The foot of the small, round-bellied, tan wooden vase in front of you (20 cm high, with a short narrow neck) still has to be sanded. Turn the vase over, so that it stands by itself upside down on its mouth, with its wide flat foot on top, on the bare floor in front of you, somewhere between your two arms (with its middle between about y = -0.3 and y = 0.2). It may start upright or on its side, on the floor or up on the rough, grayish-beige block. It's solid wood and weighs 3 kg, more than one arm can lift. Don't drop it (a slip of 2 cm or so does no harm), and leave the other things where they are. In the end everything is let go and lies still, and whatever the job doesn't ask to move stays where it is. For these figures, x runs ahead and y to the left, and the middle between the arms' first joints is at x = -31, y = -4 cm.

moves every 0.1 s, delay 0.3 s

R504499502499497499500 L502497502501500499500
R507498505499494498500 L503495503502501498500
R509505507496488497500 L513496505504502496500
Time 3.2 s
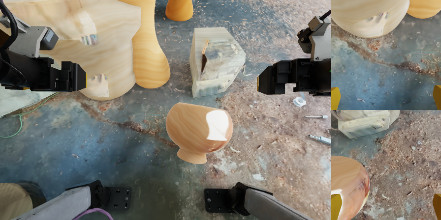C562 R572569302502588547600499496093 L434568307503588548600499496093

R509510506494482497500 L523496507505503494500
R506516504493478498500 L533498508507504492500
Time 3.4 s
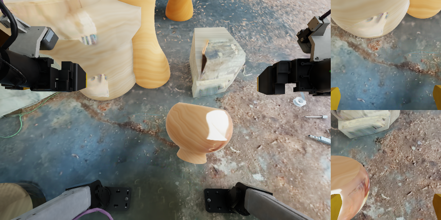C562 R572569303502588547600499497093 L434568307503588548600499496093

R503519501492475499500 L539500506507504491500
R500522498492474501500 L540499504508503490500
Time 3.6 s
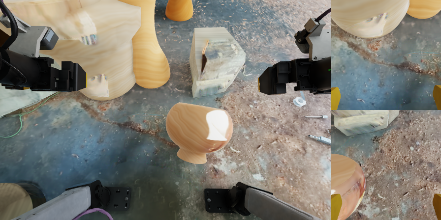C562 R575571304502590544600497502093 L435568308503588548600499495093

R498527496491473502500 L541496503509503489500
R496531493490473504500 L541497501509502488500
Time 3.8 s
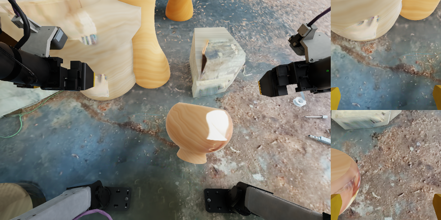C562 R577574305500591541599495512093 L440569309507587548600496492093

R494533492490473505500 L541499500508502487500
R493532491491473507500 L542500499507502486500
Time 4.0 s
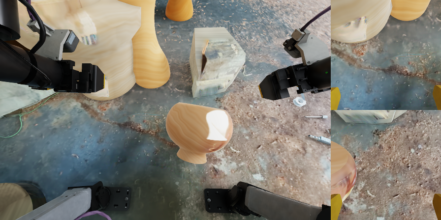C562 R578577306496592538597495523093 L446571310511586550599493489093

R492532490491473508500 L543499498507503486500
R491531489493473509500 L544500496506503485500
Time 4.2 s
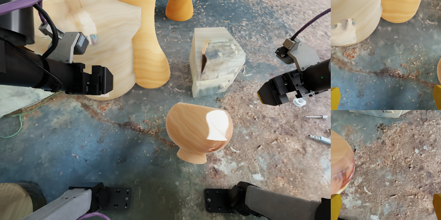C562 R578582306491594533594496535093 L452572309516584551599489487093

R490531487494473510500 L545500494506503485500
R488529485495473511500 L544500491505503484500
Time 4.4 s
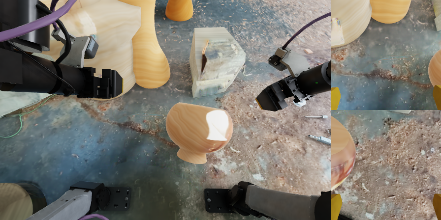C562 R579587305486595528589499546093 L458574309521583552598485485093

R487528486496473512500 L545500489505503484500
R485528486497474513500 L544501487504503483500
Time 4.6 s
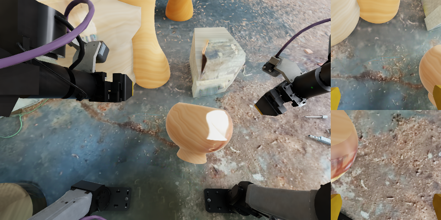C562 R579592304481596522582503557093 L465576307527581552596480482093

R484527485497475515500 L544502486503503483500
R487518488499482512500 L531497492503502486500
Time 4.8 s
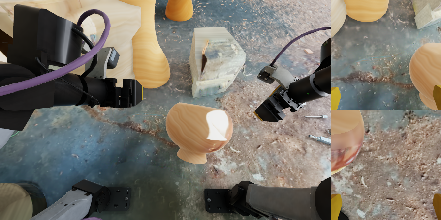C562 R578596303475595517574507567093 L471578305532579552595475479093

R486516488500483513500 L530497490503502486500
R484517486501482514500 L533498487502503485500
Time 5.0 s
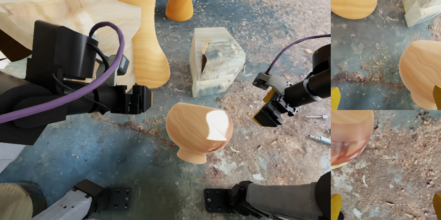C562 R577601301469595511565512575093 L478581303538577550592470477093

R486514488500485513500 L529498486502503487500
R484515487500485514500 L530499485501503487500
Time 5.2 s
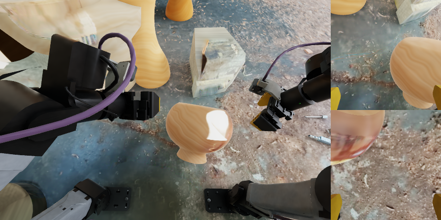C562 R576605300465593508557515581093 L482582301543576550590465475093

R482515487501484515500 L532500484501503486500
R483513486500487514500 L528500484501503487500
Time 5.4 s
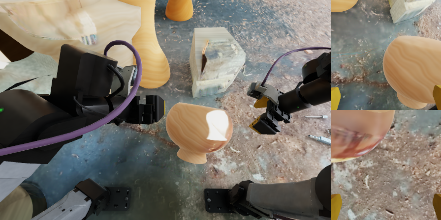C562 R575607298460592505549517585093 L487585298547574548588461474093

R482512487501488514500 L526500485500502487500
R482509488501490514500 L523497489501501487500
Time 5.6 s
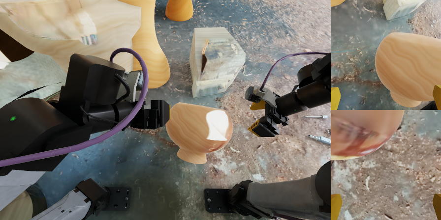C562 R573610297457590502542518589093 L491586296551572546586457472093

R482508488501491514500 L523498488501502488500
R483506489500492513500 L520497490501502489500
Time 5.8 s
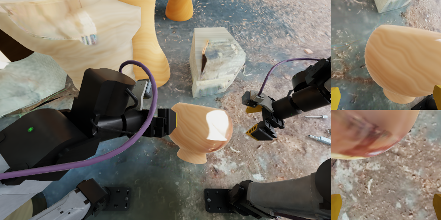C562 R572613295453588499534519592093 L495589292555571544584453471093

R485504490500494512500 L517494493501501490500
R485502490499496511500 L515493495502501491500
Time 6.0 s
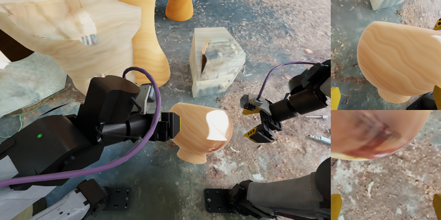C562 R570615294450586498528519594093 L498591290558570542581450470093

R485501491498498510500 L513493496502501492500
R485500491497499509500 L511494497502501493500
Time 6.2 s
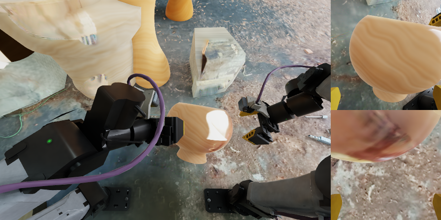C562 R569617293447585497523518595093 L501592288561569540580447470093

R484500491497499509500 L511495497502500494500
R483499491497498509500 L511495497502501494500
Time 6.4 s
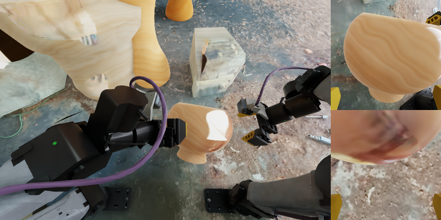C562 R568618293445584496521518596093 L502593287562567540578446470093

R483499491497498509500 L511496497502501494500
R485497493497499508500 L508495499502500495500
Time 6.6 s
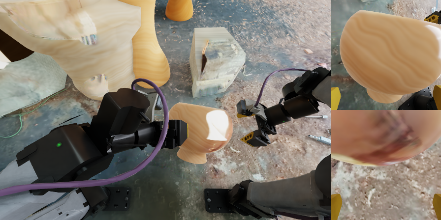C562 R567618292444583496520518596093 L504594287563567539577444470093

R486496493497499508500 L506494500502500496500
R487495493497500507500 L505492501502500496500
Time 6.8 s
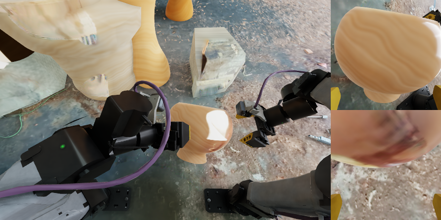C562 R567619292444582496519518597093 L505594286565566538576443469093

R487495493496500507500 L504492501502500496500
R487495493496500507500 L504493501502500497500
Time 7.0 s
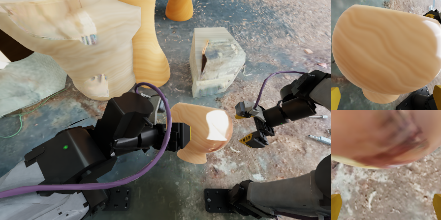C562 R566619292443582496518518597093 L506595285565566538576443469093

R487495493496500507500 L503493501502499497500
R488495492496500506500 L503494501502500497500
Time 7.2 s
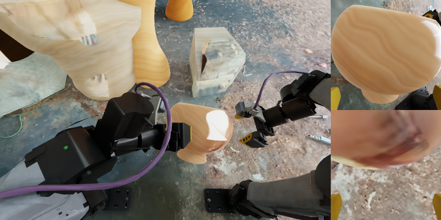C562 R566619292443582496518517597093 L506595285565565538576442469093

R491496492496500505500 L502495500
R494497493496500504500 L501497500
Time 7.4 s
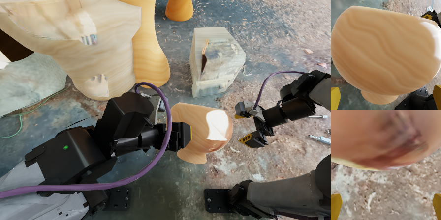C562 R566619292442581496518517597093 L506594286566565538575442469093

R496497495497500502500 L500498499
R498499497
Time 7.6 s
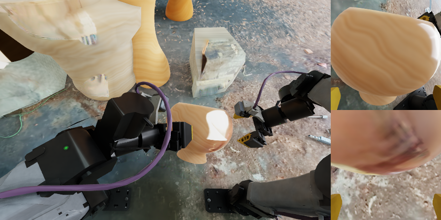C562 R564619292440580496518518597093 L507594286567564539574441469093

hold
hold
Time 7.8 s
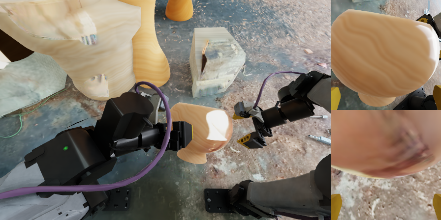C562 R563618291439579495517520596093 L507593286567563539574441468093

hold
hold
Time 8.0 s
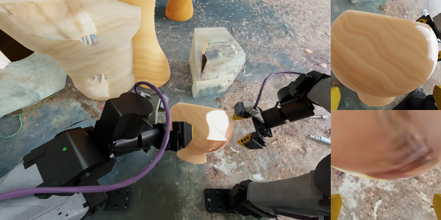C562 R563618290438578494517521596093 L507593286568562539574440468093

R494502501 L504506503
R487504502 L509510506
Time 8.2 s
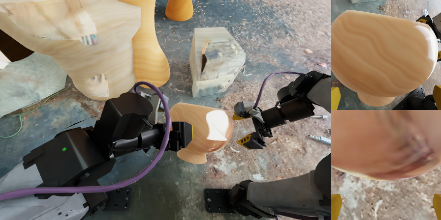C562 R563618290438578493517521596093 L507593286568562539574440468093

R481503502500500501500 L514513506
R480500504501502502500 L518513505499502500500
R487498509504504501500 L517508503499503498500
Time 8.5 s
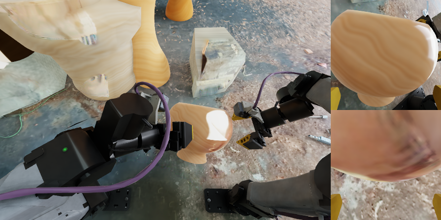C562 R561618290438578492516523596093 L507593286568562539573440468093

R488496510506503502500 L516501502500503496500
R490496509507502503500 L513498500500504496500
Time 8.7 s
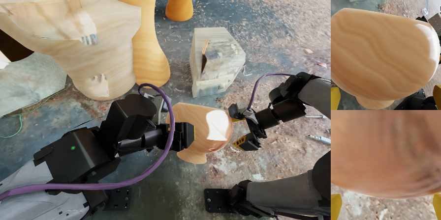C562 R558619288437577488514526596093 L509595286568562538573440467093

R490495509508502503500 L512498498499505497500
R491496507508503505500 L509502501499507499500
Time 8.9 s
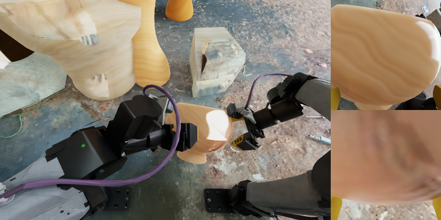C562 R557620289437577489516527595093 L511596286569562538572440466093

R492497506508504506500 L506504503500508500500
R492500503509506509500 L505504507501513501500
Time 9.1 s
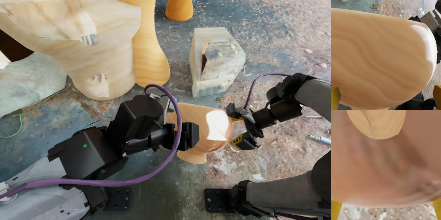C562 R557620289437577490517526595093 L513595286571560538571438465093

R493503501510509512500 L506505510503518501500
R493506498511511513500 L507504513505523501500
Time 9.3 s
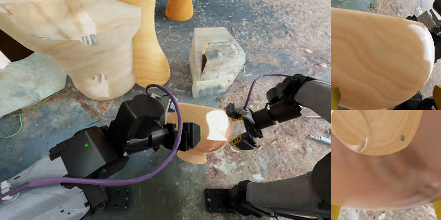C562 R557621290437577492518525595093 L513595286572559537570438464093

R493507498512511514500 L508504514507526501500
R494507499514512512500 L511505511508529499500
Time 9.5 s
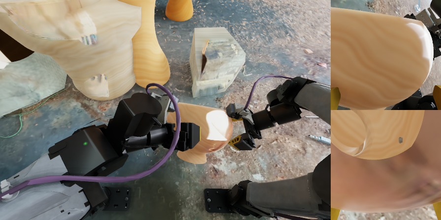C562 R556621290434575496520524595093 L513595286574559533567437461093

R494507501515512512500 L513507506507532498500
R494506500516512510500 L514508501506534496500
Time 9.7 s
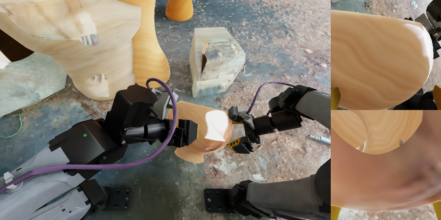C562 R555623288428570501525524594093 L513594289576558530565439455093

R494504500516513510500 L515508497505536495500
R493503501517514510500 L515510492504537494500
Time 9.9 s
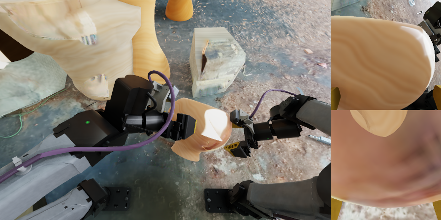C562 R554625286424565509531524592093 L512594293578557526561441447093

R493501501517515510500 L514511488502537494500
R495498506516510507500 L511514483498530496500
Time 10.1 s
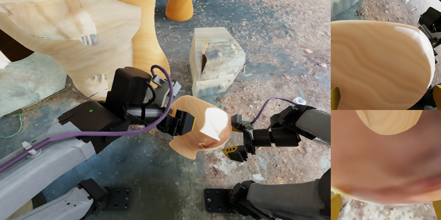C562 R553627284421560516536524590093 L513593297581555521554445437093

R495496508517509505500 L508517480495528497500
R496494511519509504500 L505519477492526498500
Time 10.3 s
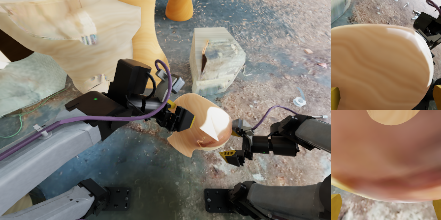C562 R552629282420555524542524587093 L515592299584552514544449426093

R495494510520510505500 L505519479491525498500
R497492510517507503500 L504520477489520499500
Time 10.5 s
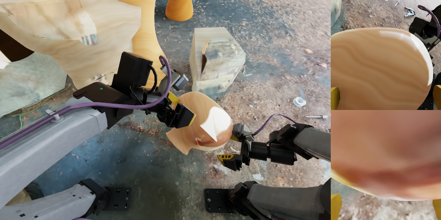C562 R551630280419552529546526585093 L516591301587550508534454418093

R498491511517507503500 L503519476488519499500
R498490510517508503500 L502519475487519499500
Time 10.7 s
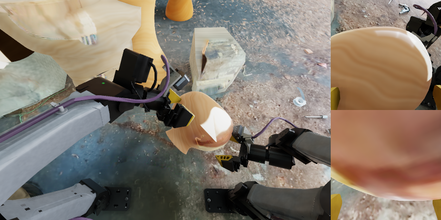C562 R550631279420549534550524583093 L517591302587548502526457414093

R497490508517509504500 L502518476486519499500
R497489508516508504500 L502518476486518500500
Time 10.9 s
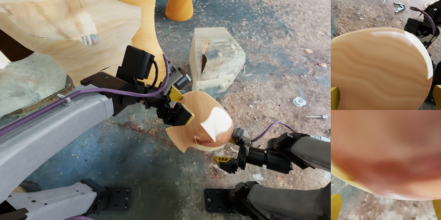C562 R549632279420547537552523582093 L518591302588547499520460410093

R497488508515507504500 L500518475485516501500
R498487509514505503500 L499518474483512501500
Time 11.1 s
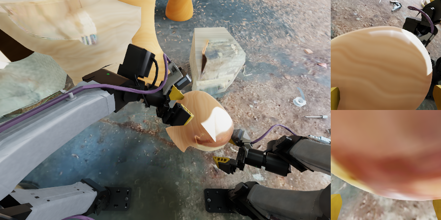C562 R548632279421545541554521581093 L518591302588547495514463408093

R499487509513504503500 L500518474482510501500
R500487509512503502500 L500518475481508502500
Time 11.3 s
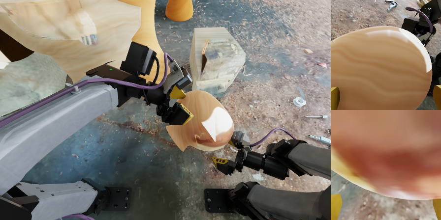C562 R548633278422543544556520580093 L518591303588546491509465407093

R500487509511503502500 L500518475480508502500
R500486509511503503500 L501517475480507502500
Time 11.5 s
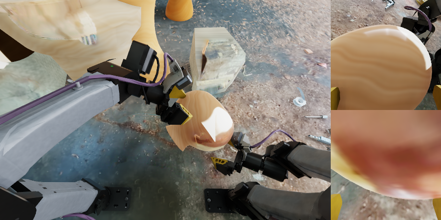C562 R547633278422542546557520579093 L518591303588547489506467406093

R500486509511503503500 L501517475480507502500
R500486509511503503500 L501517475480506502500
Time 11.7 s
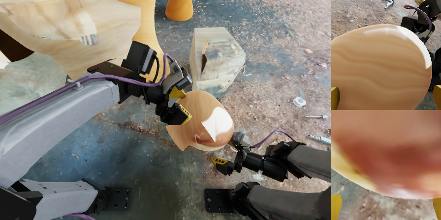C562 R547633278422542546557519580093 L518591303588547489505468405093

R499486509511503503500 L501517475480506502500
R504485515512503502500 L496513481478503499500
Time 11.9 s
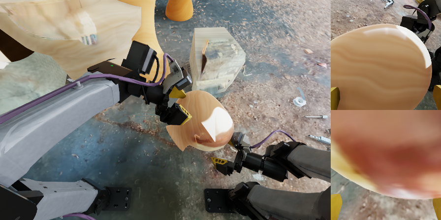C562 R547633278422542546557519580093 L518591303588547489505468405093

R508484521512502502500 L492509487476500497500
R513482530513500503500 L486506497473496493500
R517481539513499503500 L482504507472492491500
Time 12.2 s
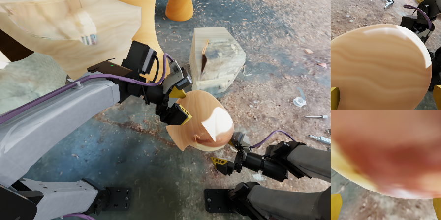C562 R547633278422542546557519580093 L518591303588547489505468405093

R515482543512496503500 L482506514474491492500
R510487537508495503500 L486506520479491493500
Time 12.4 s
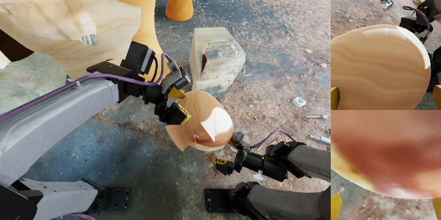C562 R548632279421541546557519580093 L517591302589544488505464407093

R506492528505496503500 L491505517483493494500
R502493524503496502500 L495508513485496495500
